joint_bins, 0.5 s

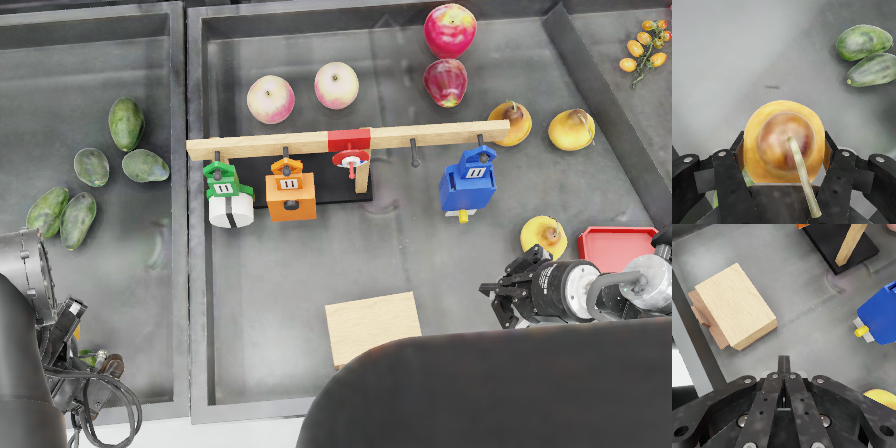R joints 60 -43 -20 96 65 -12 -2, 302 -168 185, 22 45 -86, 90 -44 0, 0. L joints -68 14 86 -80 126 -23 28, 269 468 94, 36 35 -86, 84 -53 14, 67. Camera 101 48 1053, 33 0 -94, -1 -100 0

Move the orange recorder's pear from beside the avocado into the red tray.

128 128 128 128 128 128 128 0 97 143 100 112 96 154 95 179
